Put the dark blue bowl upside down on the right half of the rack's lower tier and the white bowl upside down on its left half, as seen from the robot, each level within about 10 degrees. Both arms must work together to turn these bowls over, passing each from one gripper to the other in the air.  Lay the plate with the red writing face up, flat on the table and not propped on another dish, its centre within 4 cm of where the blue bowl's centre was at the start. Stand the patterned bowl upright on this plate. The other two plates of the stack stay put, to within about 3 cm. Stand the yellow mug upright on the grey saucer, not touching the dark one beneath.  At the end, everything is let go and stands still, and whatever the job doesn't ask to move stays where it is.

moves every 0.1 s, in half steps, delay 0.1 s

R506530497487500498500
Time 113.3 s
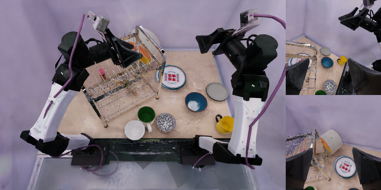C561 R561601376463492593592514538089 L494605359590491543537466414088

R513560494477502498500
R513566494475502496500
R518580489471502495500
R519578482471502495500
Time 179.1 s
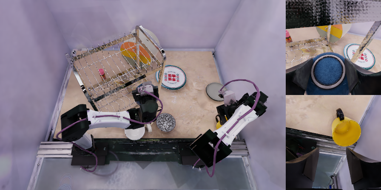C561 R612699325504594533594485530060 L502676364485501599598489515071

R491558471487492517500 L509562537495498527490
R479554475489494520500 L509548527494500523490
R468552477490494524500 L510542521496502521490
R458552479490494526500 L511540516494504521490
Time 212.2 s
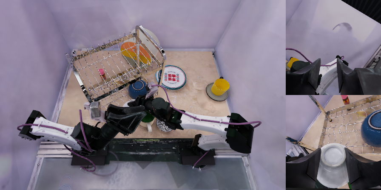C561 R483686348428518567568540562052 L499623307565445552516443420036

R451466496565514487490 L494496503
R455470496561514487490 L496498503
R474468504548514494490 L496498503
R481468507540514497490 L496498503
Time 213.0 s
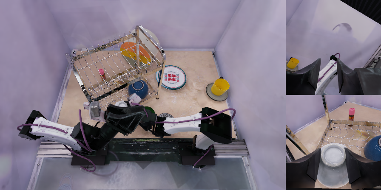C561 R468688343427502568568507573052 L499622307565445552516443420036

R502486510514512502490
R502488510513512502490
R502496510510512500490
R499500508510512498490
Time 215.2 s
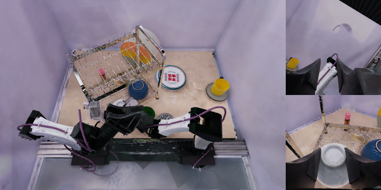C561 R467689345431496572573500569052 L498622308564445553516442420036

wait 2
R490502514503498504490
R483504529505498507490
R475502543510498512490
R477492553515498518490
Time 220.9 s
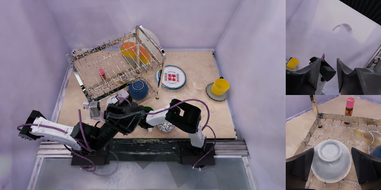C561 R458706361430508571571500570084 L498622308564445553516442420036

R528480465
R532484464499502504500
R534484464497502505500
R552484462487500506495
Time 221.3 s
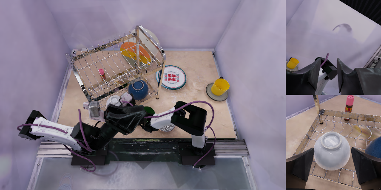C561 R464706355429509570571500571084 L498622308564445553516442420036

R564488462479498508495
R581498474471498507489
R587506487467498508492
R582516496465498506494
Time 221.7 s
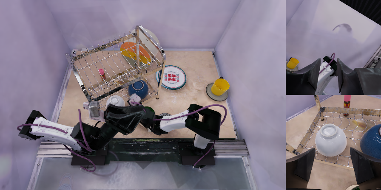C561 R475702350428512569570510571073 L498622308564445553516442420036

R585526508462500503492
R581530508460498503493
R577534509460498503495
R579538509460498503492
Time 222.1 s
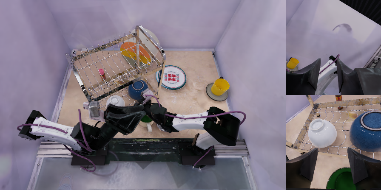C561 R490702354430519569571524566066 L498622308564445553516442420036

R579540509458498503492
R579540509458498503494
R579536511458500503492
R577534511458500505493
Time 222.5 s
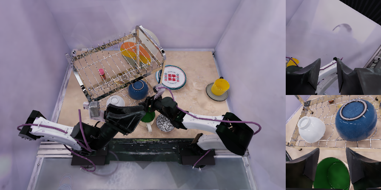C561 R503704359432527568573537558057 L498622308564445553516442420036

R570536506458500505494
R572536508456500506492
R572536506455498508492
R564534505459498507495
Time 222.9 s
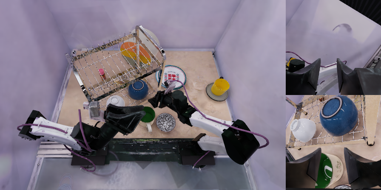C561 R517706364435535567574548547045 L498622308564445553516442420036

R563524509461498509492
R558514516463500510493
R562502528466502514494
R541492525476500512500
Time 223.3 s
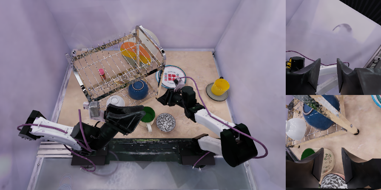C561 R530710367437544564574558533038 L498622308564445553516442420036

R539496526474500513492
R543500527472500513493
R553500535470502513495
R565500546468506516492
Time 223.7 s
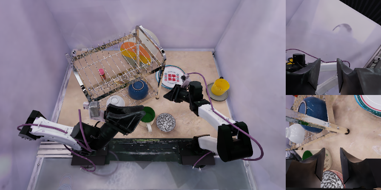C561 R539710372439548563572566521032 L498622308564445553516442420036

R562502542468504516492
R564504542469504518494
R543504527476500514500
R543506527476500514500
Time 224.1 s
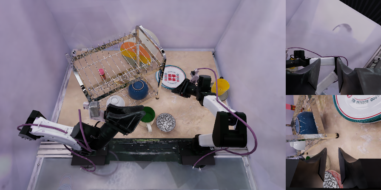C561 R551711380441552561569573505024 L498622308564445553516442420036

R546506531476500516500
R561506544473502519500
R553506537478502516500
R549510534479502518500
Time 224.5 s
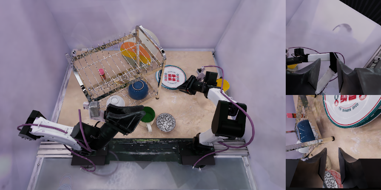C561 R561712386441555559564577493024 L498622308564445553516442420036

R546512533477502518500
R558512543476504523500
R549510534481504518500
R542512533483504517500
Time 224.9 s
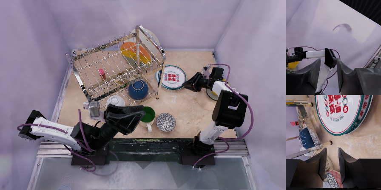C561 R570714393441556557558580481024 L498622308564445553516442420036

R529514529487502517500
R531514539489502516500
R533516537488504514500
R529512529488504514500
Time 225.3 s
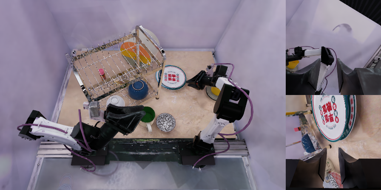C561 R575717398441557557554580476024 L498622308564445553516442420036

R516504520492502514500
R507506517492500512500
R502510514492500512500
R505514515492498512500
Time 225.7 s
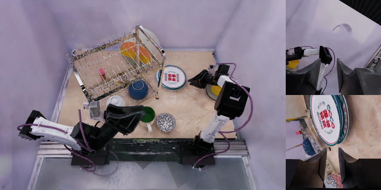C561 R578718400441557557553581473024 L498622308564445553516442420036

R505516515492500512500
R505514515494500511500
R505512515494500511500
R505510517496500511500
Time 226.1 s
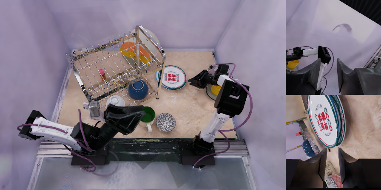C561 R579720402441558556551581471024 L498622308564445553516442420036

R505506515498500511500
R502502512498498511500
R502500510499498508500
R502498510499498508500
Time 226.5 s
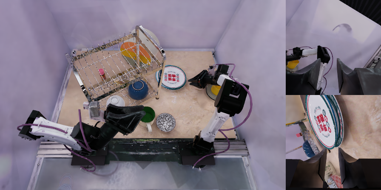C561 R579721403441558556551581470024 L498622308564445553516442420036

R499500508499498508500
R499500508499498508500
R499500506499498508500
R498500502499498506500
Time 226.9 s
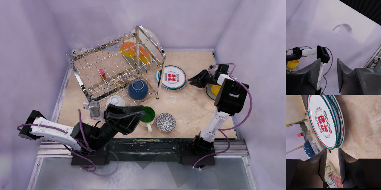C561 R579721404439557555549582470024 L498622308564445553516442420036

hold
hold
hold
hold
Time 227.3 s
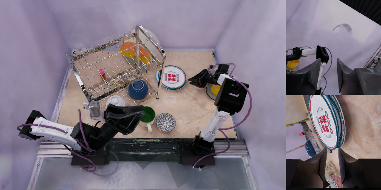C561 R579721404438555555548583471024 L498622308564445553516442420036

hold
hold
hold
hold
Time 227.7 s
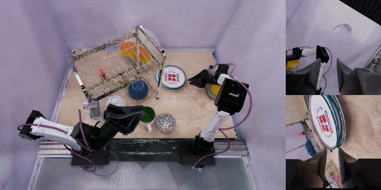C561 R579721404437556555547583470024 L498622308564445553516442420036

R497506505
R493512509504502499500
R490520510
R486528511506502499500
R479534506
R470540503
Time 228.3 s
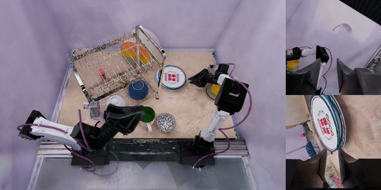C561 R579721406438554557547584472024 L498622308564445553516442420036

R472536501
R476532502
R480530501
R480532501
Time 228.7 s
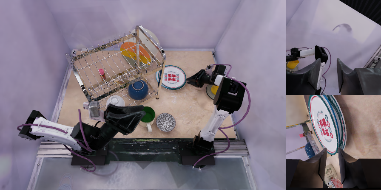C561 R576723407437553557546584473024 L498622308564445553516442420036

R482532499
R479534498
R481534497
R483534495495500497500
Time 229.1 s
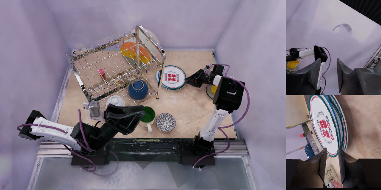C561 R574724408437552557546585473024 L498622308564445553516442420036

R485532495495500497500
R489530494495502497500
R493524495
R493522495
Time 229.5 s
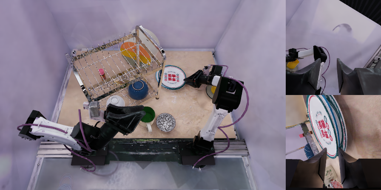C561 R573726408436552557545585472024 L498622308564445553516442420036

R493522493497502494500
R493522493497500494500
R495520493
R497512496
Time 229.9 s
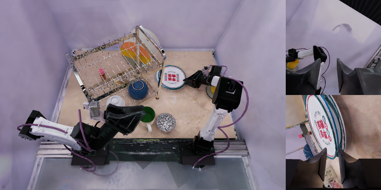C561 R572727407437554556546584471024 L498622308564445553516442420036

R502508498
R502506498
hold
hold
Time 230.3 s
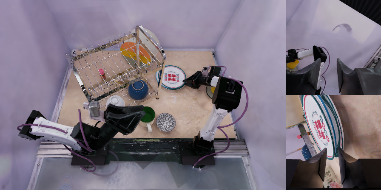C561 R572729407438555556547583471024 L498622308564445553516442420036

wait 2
R494500503
R489500506
R489500506
R487502508
R488504510
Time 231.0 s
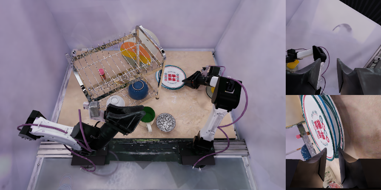C561 R571729407437555556548583472024 L498622308564445553516442420036

R492504510
R493502507
R497498507
R499496504
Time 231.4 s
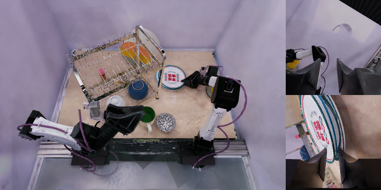C561 R570730408437555555548583472024 L498622308564445553516442420036

R501496504
R501496504
R498496502
R500496502
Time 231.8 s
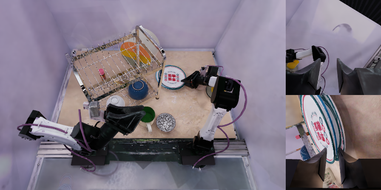C561 R570730408438555556547583471024 L498622308564445553516442420036

R500496502
hold
hold
hold
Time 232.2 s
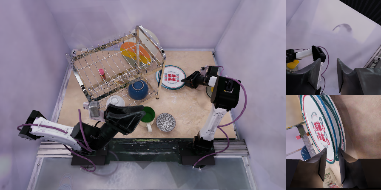C561 R570730408438555556547583471024 L498622308564445553516442420036

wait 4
R500496502
R500494502
R500494502502500500476
R500494502502500500476
R500494502502500500485
R498492500502500502493
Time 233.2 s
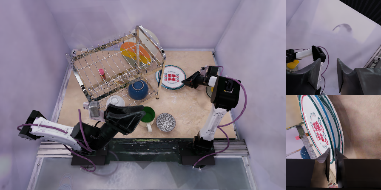C561 R570730408438555556548583470008 L498622308564445553516442420036

R498492500502500502493
R498492500502500502493
R498492500
R498492500
R498492500
R498492500
R498492500
R498492500
R500492500
R500492500
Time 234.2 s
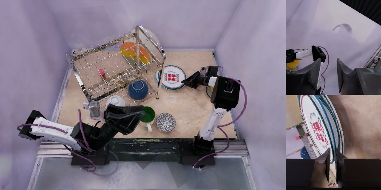C561 R570731408438555556547583470008 L498622308564445553516442420036

R500492500
R500492502
R500492500
R500492500
R498492500
R502474500
R506458499
R508430497
R511406496
R506412501507496503493
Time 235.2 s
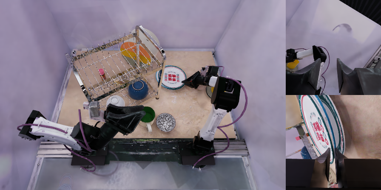C561 R570728406440558554548581466008 L498622308564445553516442420036

R506424511511494504493
R505440517513494504493
R503454520513494504493
R503456518513494504493
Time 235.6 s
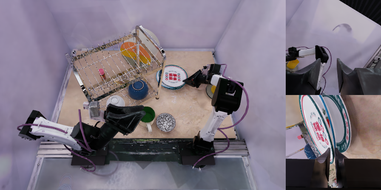C561 R571724405440559554548580465008 L498622308564445553516442420036

R503456518513494504493
R503458518513494504493
R500466514513496504493
R497474507509496507493
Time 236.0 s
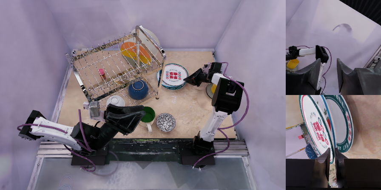C561 R572720407440558555549581468008 L498622308564445553516442420036

R492484501507496505493
R492490501505496505493
R494494501
R494496501
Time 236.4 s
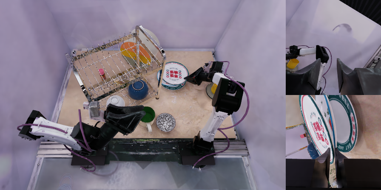C561 R572719408438555556548583470008 L498622308564445553516442420036

R496500501
hold
hold
R500504500
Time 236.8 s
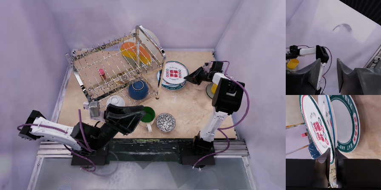C561 R571718408437554556547584472007 L498622308564445553516442420036

R502504500
R502504500
R502504500
R500506500
R500504500
R500512500
R500522500
R498530502
R498538502
R496546503
R496556499
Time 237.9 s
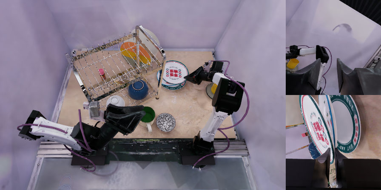C561 R571717409437553557547584474007 L498622308564445553516442420036

R493566495492502499494
R490578492488502500494
R490584490486502500494
R490586490486502500494
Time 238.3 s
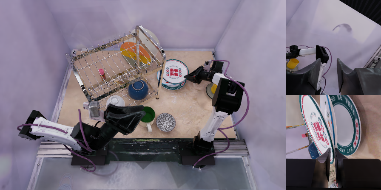C561 R572718410438551559548585477007 L498622308564445553516442420036

R488584488486502500494
R487582486486502500494
R485582486486502500494
R487578486486502500494
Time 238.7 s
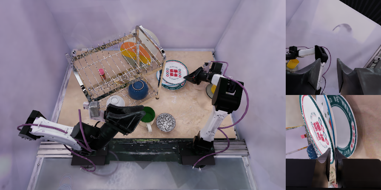C561 R572721411438551560547585477007 L498622308564445553516442420036

R487574484484502499494
R487570484484500499494
R487566484484500499494
R487566484484500499519
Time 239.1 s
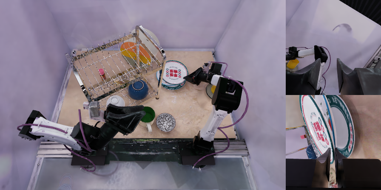C561 R572722411438551560547585477007 L498622308564445553516442420036

R487566484484500499519
R487562484486500498517
R495556483485504496500
R505544485487506494500
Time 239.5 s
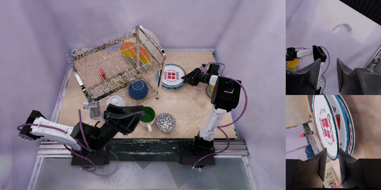C561 R568726410435550557546586477024 L498622308564445553516442420036

R514530489489508494500
R516520497493508493500
R520518497493506493500
R519514495493506493500
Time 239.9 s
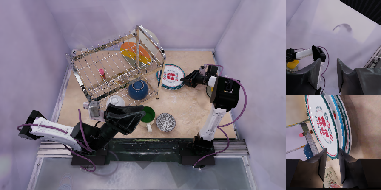C561 R568727409435551556545586475024 L498622308564445553516442420036

R517514495493506493500
R515514495493506493500
R515514495493506493500
R515514495493506493500
R515514495493506493500
R515514495493506493500
R515514493495504493500
R513514494495504493500
R513512494495504495500
R513512494495504495500
R511512494495504495500
R511510496495502495500
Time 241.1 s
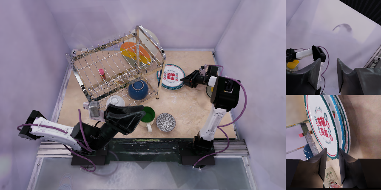C561 R568727409435551556545585474024 L498622308564445553516442420036

R510510496497502494500
R508510497497502494500
R508510497497502494500
R508510497
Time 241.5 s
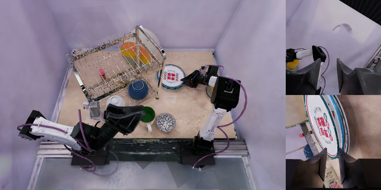C561 R569727408435552556545585472024 L498622308564445553516442420036

R508510497
R508510499
R508510499
R508510499
R508510499
R508510499
R506510499
R506510499
R506510499
R504514501
R500516502
R497520505
R493522507
R493522507
R493522507
R493522507
R493522507
R493522507
R495522507
R497522507
R499522506
R499522506
R497522507
R497522507
R497522507
R499522506
R499516504
R500510502
R500504502
R500498500
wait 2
R492500501
